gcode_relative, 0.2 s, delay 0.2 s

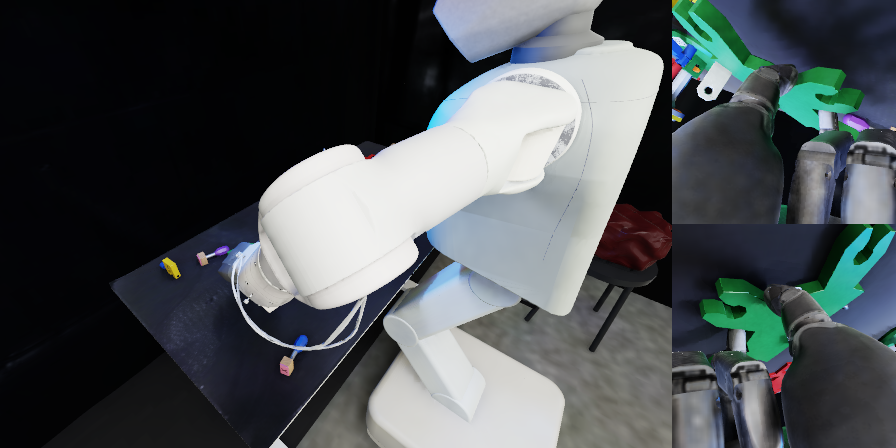R 344 -369 14, 15 21 -97, -81 59 0, 31, tips -48 -74 201, -46 -116 202, -26 -75 100, -5 -78 93, 13 -85 83. L 408 367 66, 24 -45 -86, 89 47 0, 32, tips -44 76 196, -44 117 198, -25 77 99, -4 79 94, 15 84 84. Camera -80 660 622, 51 -60 -62, -77 -64 0

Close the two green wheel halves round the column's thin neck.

T1 G91 G1 X0.0 Y0.0 Z0.0 A0.0 B0.0 C0.0 S0.0
T2 G91 G1 X5.7 Y-36.5 Z23.5 A-0.1 B-0.1 C0.9 S0.0
